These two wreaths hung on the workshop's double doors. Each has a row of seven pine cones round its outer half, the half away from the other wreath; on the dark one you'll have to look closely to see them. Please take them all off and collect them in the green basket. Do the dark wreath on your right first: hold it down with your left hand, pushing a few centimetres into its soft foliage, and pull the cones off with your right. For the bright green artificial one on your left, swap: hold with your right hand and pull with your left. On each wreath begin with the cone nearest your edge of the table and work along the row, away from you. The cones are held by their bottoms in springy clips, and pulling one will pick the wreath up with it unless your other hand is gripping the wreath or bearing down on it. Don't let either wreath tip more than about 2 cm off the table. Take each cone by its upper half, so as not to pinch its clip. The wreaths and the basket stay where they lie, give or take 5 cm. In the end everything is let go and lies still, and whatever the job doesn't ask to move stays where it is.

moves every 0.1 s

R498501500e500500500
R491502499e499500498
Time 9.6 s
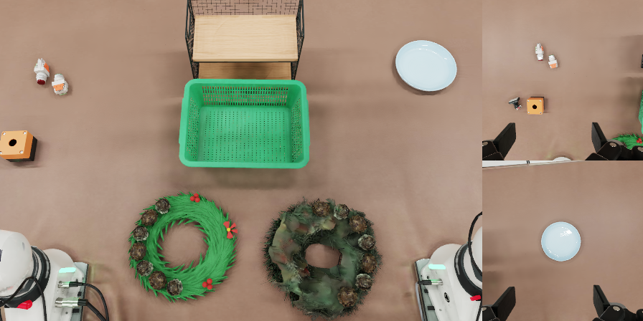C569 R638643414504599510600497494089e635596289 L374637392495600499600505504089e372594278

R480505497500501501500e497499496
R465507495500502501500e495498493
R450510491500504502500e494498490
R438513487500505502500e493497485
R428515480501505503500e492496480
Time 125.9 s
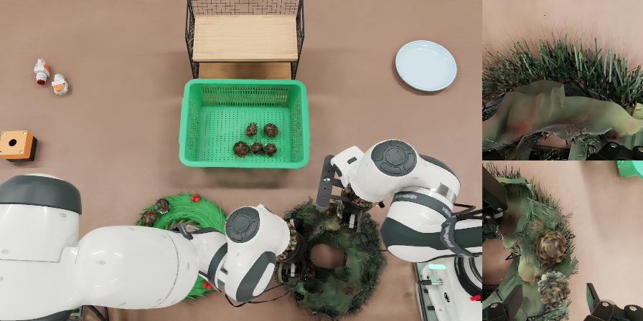C569 R564741304500600501525499597076e638594269 L541756280545589498503500600089e434622260

L489516501500500504500
R500499500500500500460 L489516501500500504500
R499499500500500500460 L489516502500500504500
R499499500500500500460 L489516502500500504500
R499499500500500500460 L489516501500500504500
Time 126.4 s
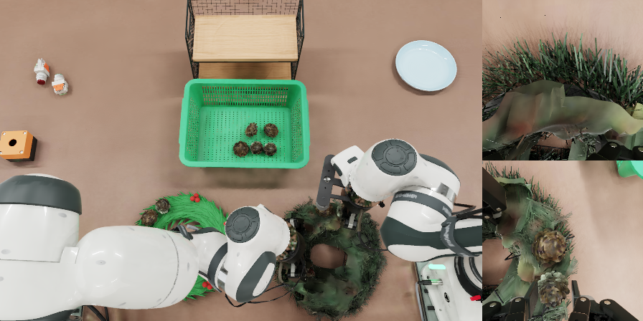C569 R564741305500600501525499597039e638594269 L541756280545589498503500600089e434622260

R499499500500500500460 L489516501500500504500
R499499500500500500465 L489516502500500504500
R500500500500500500469 L489516501500500504500
R500499500500500500469 L489516501500500504500
R500499500500500500469 L489516502500500504500
L489516501500500504500
L489516501500500504500
L489516501500500504500
L489516502500500504500
R500496500 L489516502500500504500
R500492500 L489516501500500504500
R501488499 L489516501500500504500
R501484499 L489516501500500504500
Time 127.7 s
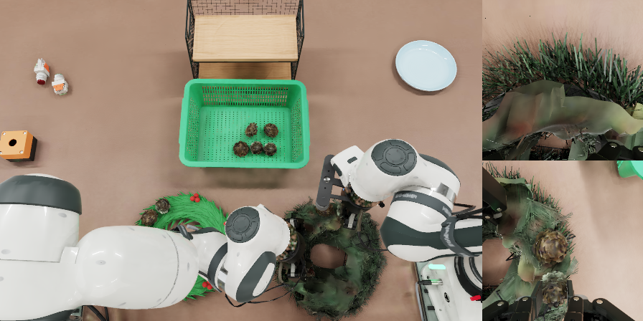C569 R564741305500600501525499597031e639594269 L541756280545589498503500600089e434622260

R502485499 L489516502500500504500
R501486500 L489516501500500504500
R501487501 L489516501500500504500
R502488501 L489516501500500504500
R502488501 L489516501500500504500
R502488501 L489516501500500504500
R502488501 L489516502500500504500
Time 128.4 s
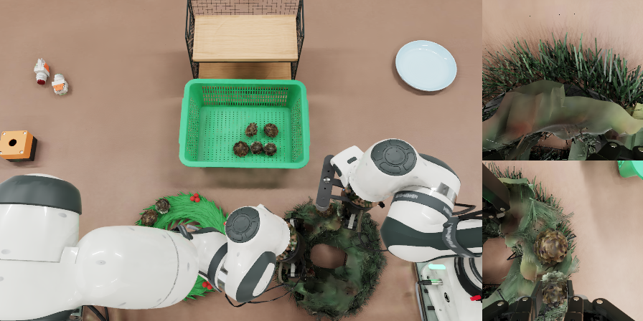C569 R564740304501600500525500597031e640594268 L541756280545589498503500600089e434622260

R502488501 L489516501500500504500
R501489502 L489516501500500504500
R500491502 L488517501500500504500
R501494502 L488517501500500504500
L488517501500500504500
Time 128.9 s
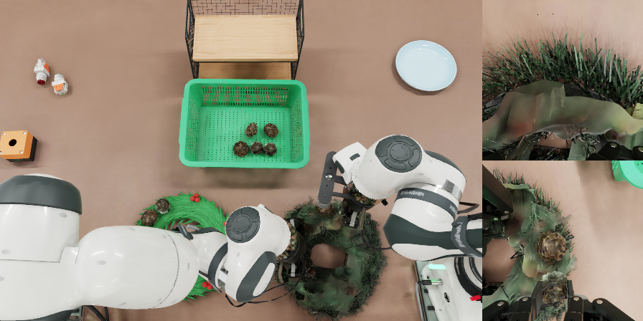C569 R564737305500600501525499597031e644594266 L541756280545589498503500600089e434622260

R502502499 L488517501500500504500
R502505499 L488517501500500504500
R502505499 L488516501500500504500
R502505499 L488516501500500504500
R502505499 L488517501500500504500
R502505499 L488517501500500504500
R502505499 L488517501500500504500
R502505499 L488517501500500504500
R501492500500502500490 L488517501500500504500
R500478502500504500490 L488517501500500504500
R491465515502509501490 L488516501500500504500
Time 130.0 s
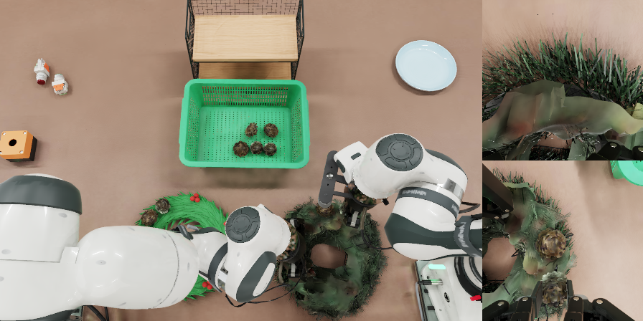C569 R564735305501600500527500596031e646594265 L541756280545589498503500600089e434622260

R480454528503513503490 L488516501500500504500
R474459539504515504490 L488516501500500504500
R473469544504516503490 L488517501500500504500
R475481542503515502490 L488517501500500504500
R474492542503515501490 L488516501500500504500
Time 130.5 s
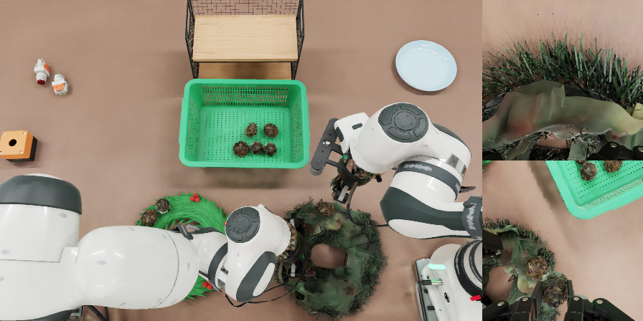C569 R556721317495600506544497590031e648595263 L541756280545589498503500600089e434622260

R471499543502515500490 L488517501500500504500
R470504542502514500490 L488517501500500504500
R466507545502515501490 L488516501500500504500
R464509547503516501490 L488516501500500504500
R465509545503515501490 L488517501500500504500
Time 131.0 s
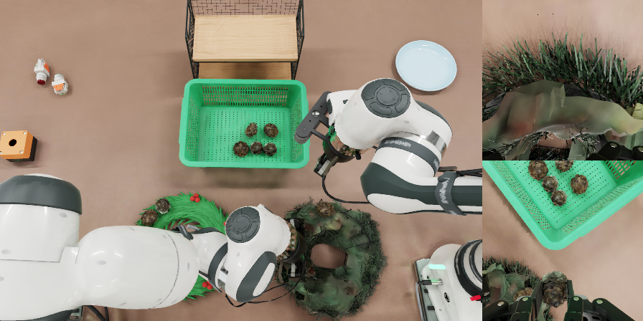C569 R548718330494599510561495579031e639594268 L541756280545589498503500600089e434622260

R464508545503516501490 L488517501500500504500
R463508546503516502490 L488517501500500504500
R464507543503516502490 L488517501500500504500
R463508544503516502490 L488517501500500504500
R462508545503516502490 L488517501500500504500
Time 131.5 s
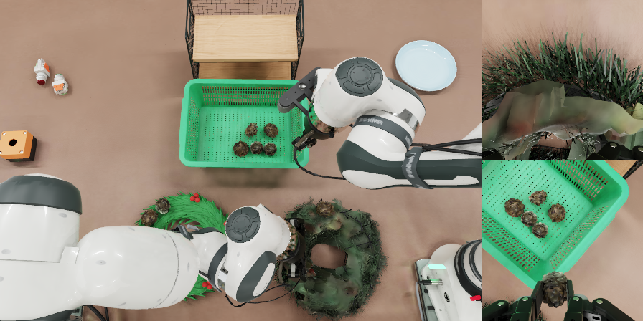C569 R539718345495599516577494564031e628594276 L541756280545589498503500600089e434622260

R463509543503515503490 L488516501500500504500
R462509544503516503490 L488517501500500504500
R461510545503516503490 L488517501500500504500
R463510543502515503490 L488517501500500504500
R462515544502515503490 L488516501500500504500
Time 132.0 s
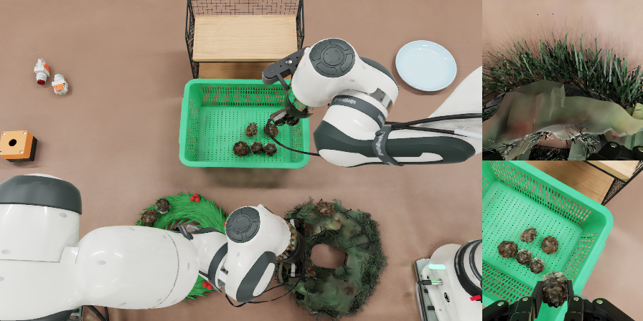C569 R529716359495597522588494547031e618597283 L541756280545589498503500600089e434622260

R463519545502516502490 L488517501500500504500
R465522543502515502490 L488517501500500504500
R467531541502515502490 L488516501500500504500
R468538539503515502490 L488517501500500504500
R470541535503514502490 L488517501500500504500
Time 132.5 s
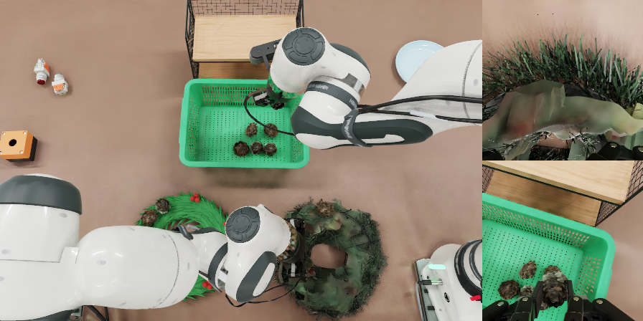C569 R521721373497596526596495527031e607602292 L541756280545589498503500600089e434622260

R470547530503513503490 L488517501500500504500
R470551527504513504490 L488517501500500504500
R472551523504512505490 L488516501500500504500
R476555518504511504490 L488516501500500504500
R480555513503510503490 L488517501500500504500
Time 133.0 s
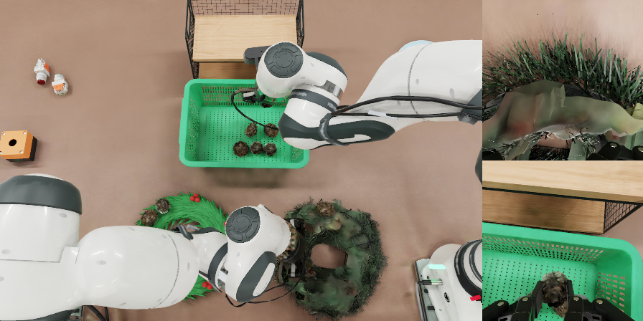C569 R515736380498595531599499511031e596610299 L541756280545589498503500600089e434622260

R484552510503509503490 L488517501500500504500
R485543507502507502490 L488517501500500504500
R487537506501504502490 L488517501500500504500
R489532505 L488516501500500504500
R490529504 L488516501500500504500
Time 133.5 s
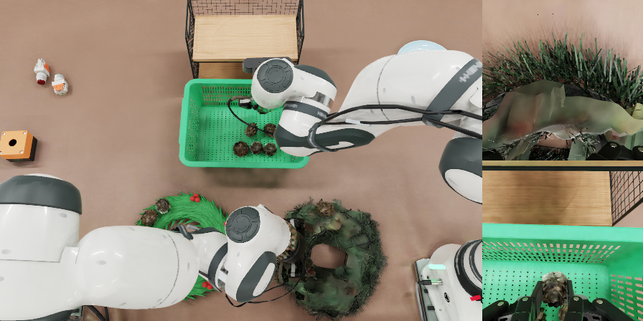C569 R513747382499595532600500503031e589617302 L541756280545589498503500600089e434622260

R491527504 L488516501500500504500
R492526503 L488517501500500504500
R491525503 L488516501500500504500
R491521502 L488517501500500504500
R493519500500500500521 L488517501500500504500
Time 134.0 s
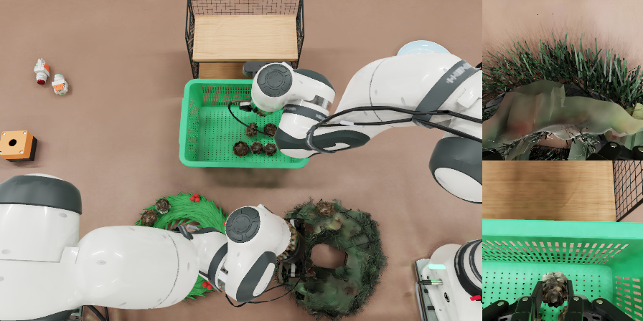C569 R513751382499595532600500503031e588619303 L541756280545589498503500600089e434622260

R496518498500500499521 L488516501500500504500
R498517497499500498521 L488517501500500504500
R498517497499500498515 L488517501500500504500
R497516498 L488516501500500504500
R496515498 L488517501500500504500
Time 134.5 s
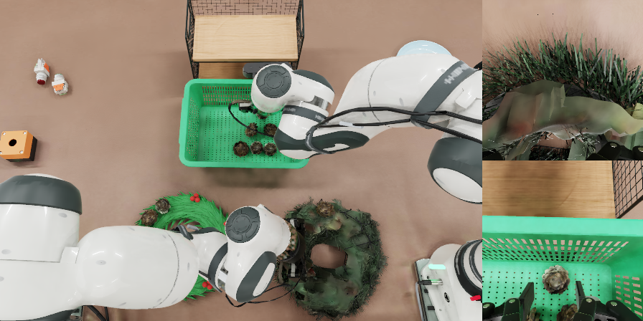C569 R514752382500595532600500502052e587619303 L541756280545589498503500600089e434622260

R496515498 L488517501500500504500
R496515498 L488516501500500504500
R496515498 L488517501500500504500
R496515498 L488517501500500504500
R496515498 L488516501500500504500
R495513499 L488516501500500504500
R495509501 L488517501500500504500
R496505502 L488517501500500504500
